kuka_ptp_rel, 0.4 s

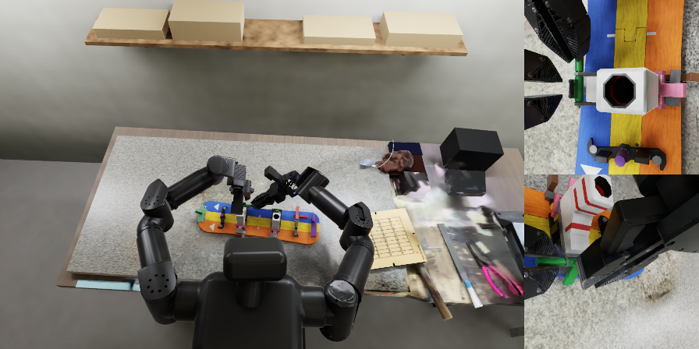R joints 114 -153 -102 -68 -43 25 57, 490 27 60, -15 74 -66, 97 -4 -26, 10. L joints -78 27 -84 -74 -34 -42 -73, 514 76 79, 19 -1 -98, 4 100 -1, 15. Camera -151 -37 1344, 53 2 -85, 5 -100 0

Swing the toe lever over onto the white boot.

R: PTP_REL {A1 0.11, A2 -0.21, A3 0.08, A4 0.45, A5 0.09, A6 -0.26, A7 0.10}
R: GRIP(0.0)
L: PTP_REL {A1 0.22, A2 -0.32, A3 -0.21, A4 0.72, A5 -0.50, A6 -0.14, A7 0.68}
L: GRIP(15.7)
